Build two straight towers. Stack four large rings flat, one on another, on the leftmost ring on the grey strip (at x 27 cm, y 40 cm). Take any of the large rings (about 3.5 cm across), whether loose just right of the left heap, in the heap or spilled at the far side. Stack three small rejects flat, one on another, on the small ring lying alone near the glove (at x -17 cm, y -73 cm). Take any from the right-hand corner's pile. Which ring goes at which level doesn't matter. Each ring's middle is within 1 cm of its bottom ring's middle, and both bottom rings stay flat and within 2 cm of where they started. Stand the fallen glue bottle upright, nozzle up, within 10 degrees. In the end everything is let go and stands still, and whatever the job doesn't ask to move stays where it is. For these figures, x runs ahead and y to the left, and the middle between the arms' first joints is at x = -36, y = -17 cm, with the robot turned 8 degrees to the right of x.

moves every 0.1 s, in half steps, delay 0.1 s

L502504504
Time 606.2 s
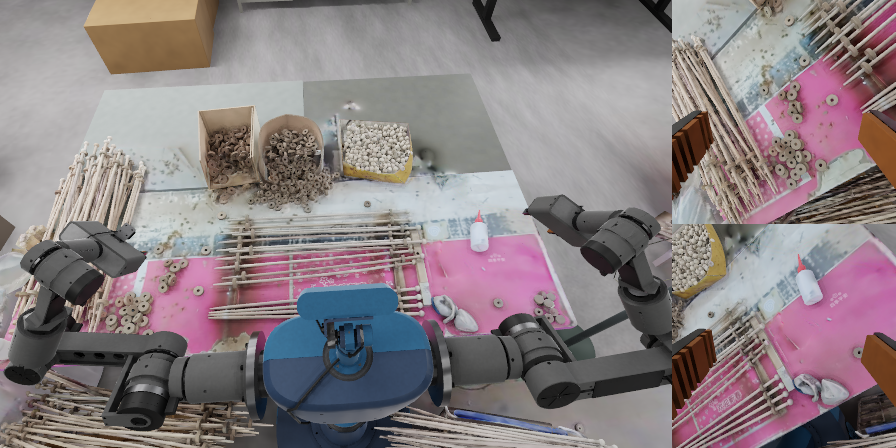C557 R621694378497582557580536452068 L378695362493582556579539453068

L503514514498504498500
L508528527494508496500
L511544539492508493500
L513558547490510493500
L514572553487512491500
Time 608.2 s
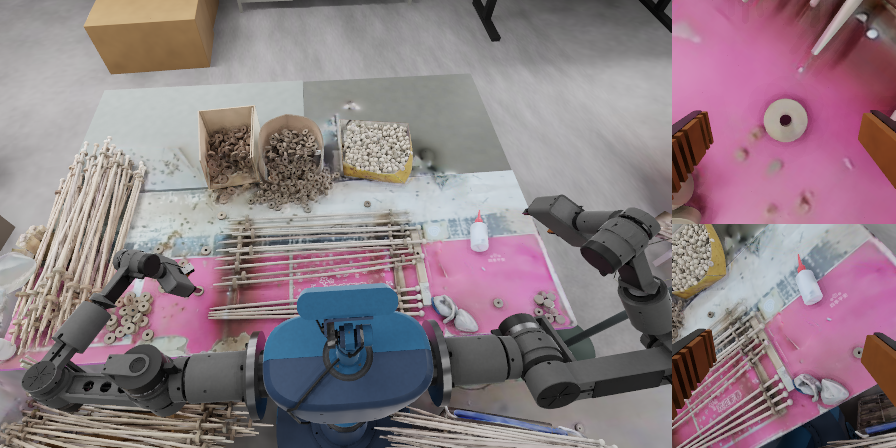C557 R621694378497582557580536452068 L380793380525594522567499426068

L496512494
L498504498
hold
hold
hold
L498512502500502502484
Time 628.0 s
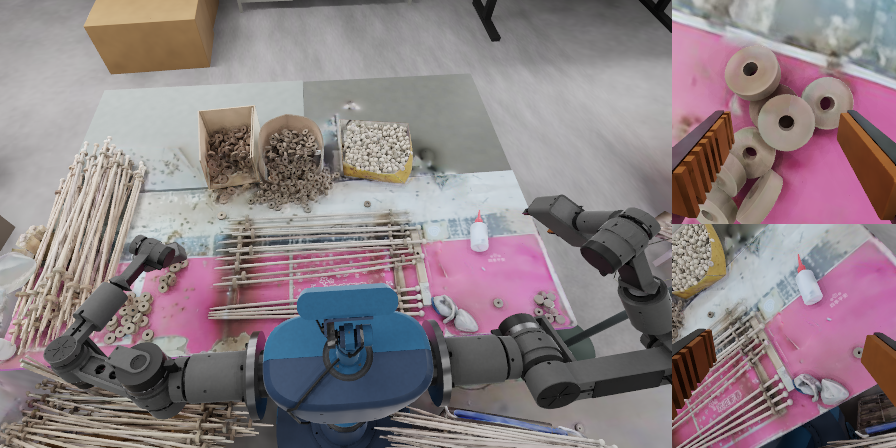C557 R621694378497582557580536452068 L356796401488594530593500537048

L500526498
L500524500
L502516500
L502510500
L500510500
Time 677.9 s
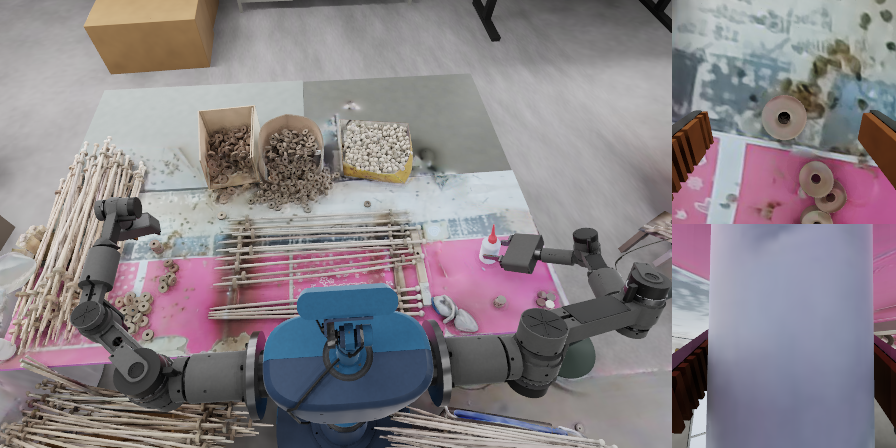C557 R629790413429552547445500416059 L335781421492595531596499527068

R498500498511504517500
hold
hold
hold
hold
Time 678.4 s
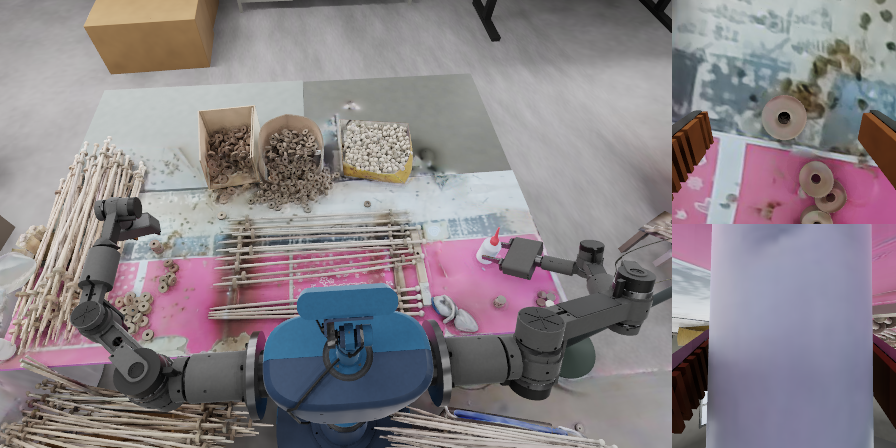C557 R628790413426545550444500417059 L335781421492595531596499527068

R500508502
R500518500
R498516500
R498510500
R498504500500500500514
R500502500500500500509
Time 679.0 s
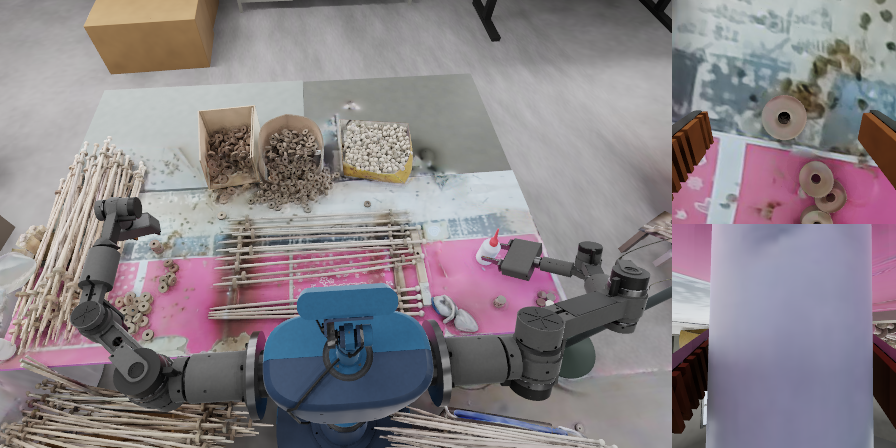C557 R628793413426545550444500417065 L335781421492595531596499527068

hold
hold
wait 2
R509494493
R517488487
R521486487
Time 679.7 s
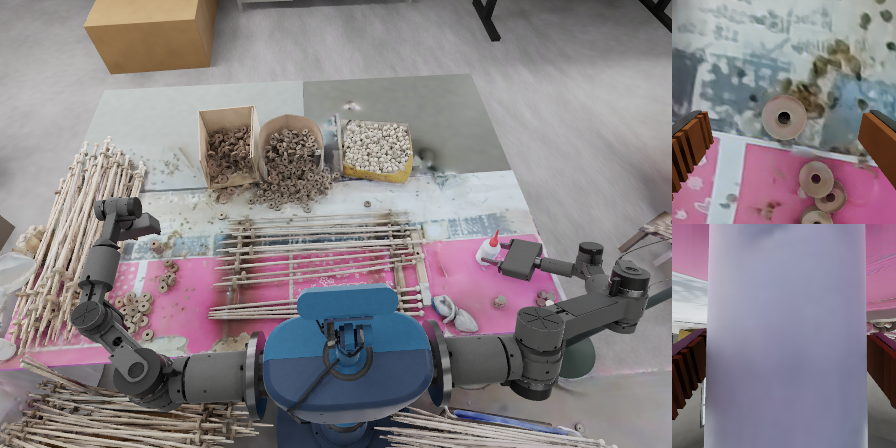C557 R630792412426545550444499417067 L335781421492595531596499527068

R521488487
R517488489
R515490491
R515492491
R513492491
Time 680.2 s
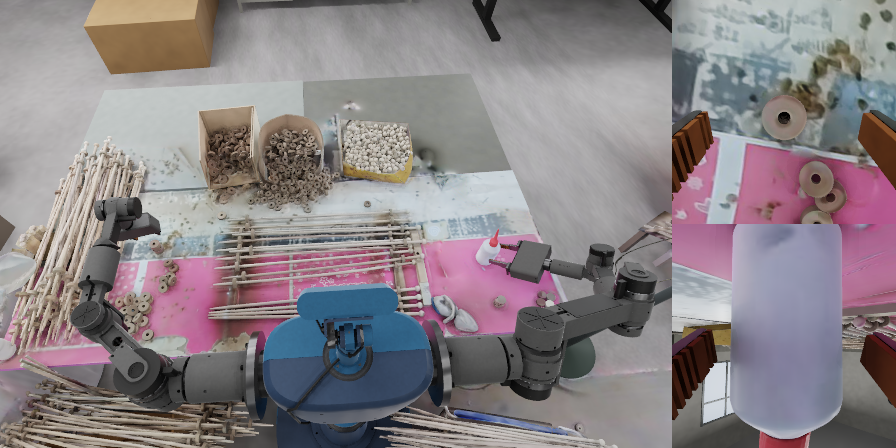C557 R634789409426544550444500417067 L335781421492595531596499527068

R510494495
R511488493
R513482491
R517480491
R517480489
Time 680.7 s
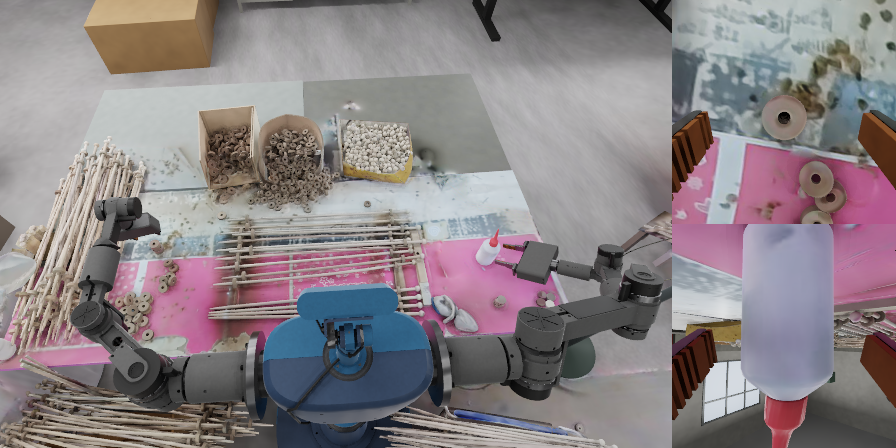C557 R638785406426545550444500417067 L335781421492595531596499527068

R517480489
R511488493
R504496498
hold
hold
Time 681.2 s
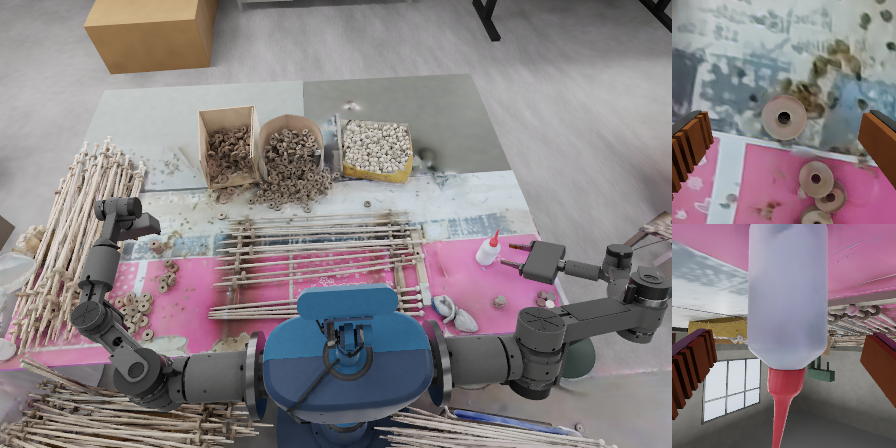C557 R640782405426545550444500417067 L335781421492595531596499527068

hold
hold
hold
hold
hold
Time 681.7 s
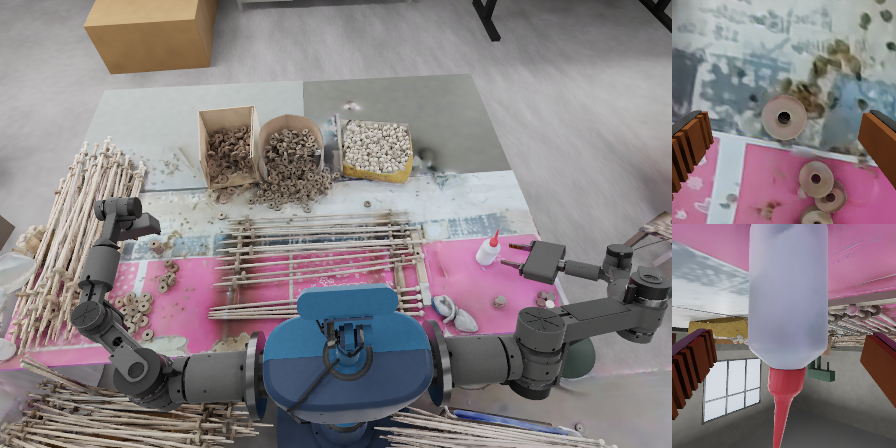C557 R640782405426545550444500417067 L335781421492595531596499527068

hold
hold
hold
hold
hold
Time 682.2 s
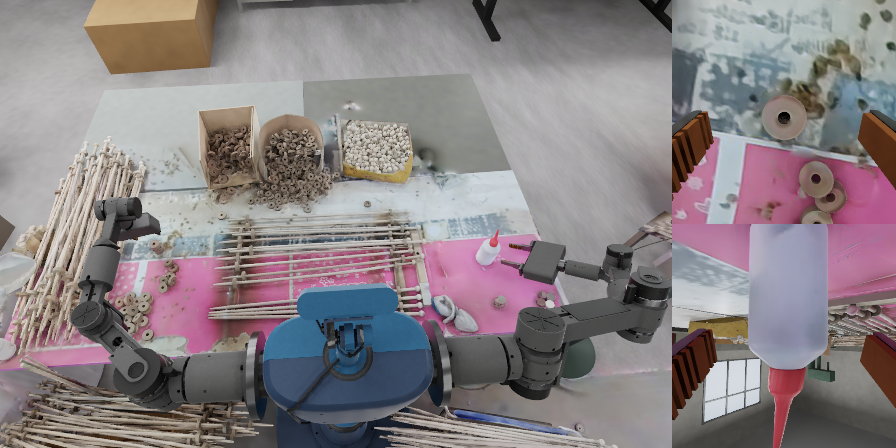C557 R640782405426545550444500417067 L335781421492595531596499527068

hold
hold
hold
hold
hold
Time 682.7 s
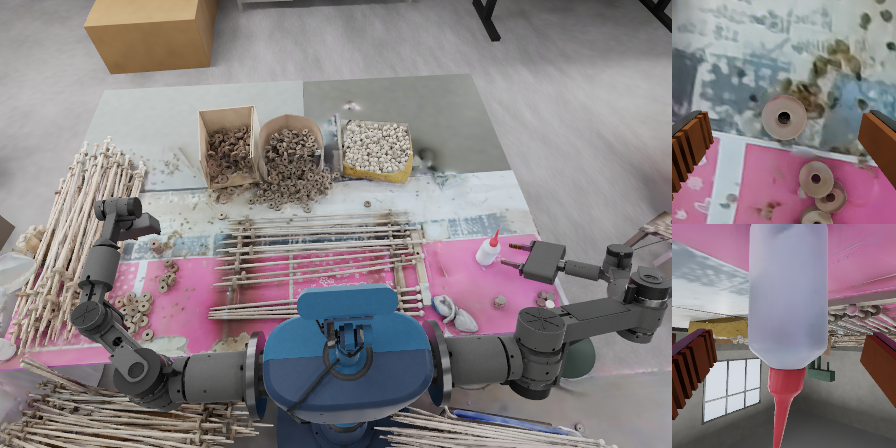C557 R640782405426545550444500417067 L335781421492595531596499527068

done
